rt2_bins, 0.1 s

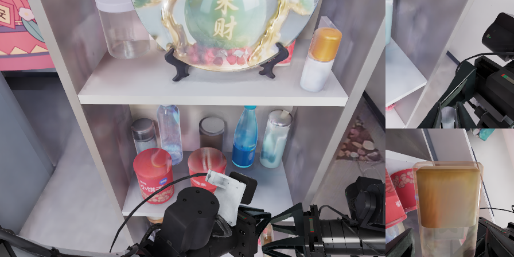R 302 -118 129, 13 93 -35, -92 25 30, 61. L 317 -96 172, 55 -78 -32, -66 -63 41, 13. Camera 53 2 625, 74 6 -67, 6 -100 -3

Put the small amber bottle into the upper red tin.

0 126 121 130 128 129 128 95 128 128 128 128 128 128 240
